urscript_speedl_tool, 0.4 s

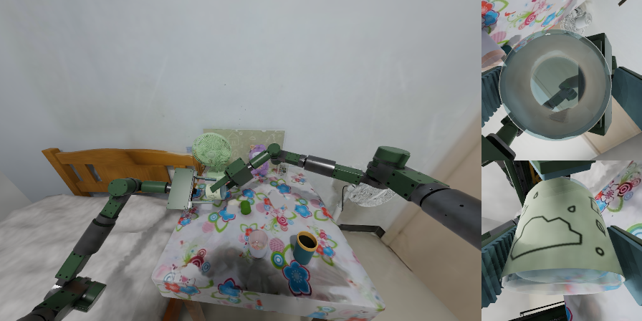R -92 361 425, -81 51 -30, 25 76 60, 65. L -116 364 425, 98 17 11, 2 -62 79, 85. Base. Camera 548, 0 47 88, 100 0 0

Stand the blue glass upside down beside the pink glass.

speedl(in_tool([-0.096, -0.009, -0.010, -0.11, -0.06, 0.33]), a=5) # right
rq_move(119) # right
speedl(in_tool([0.001, -0.001, -0.123, 0.02, 0.04, 0.03]), a=5) # left
rq_move(1) # left
set_base([0.000, 0.000, -0.003])
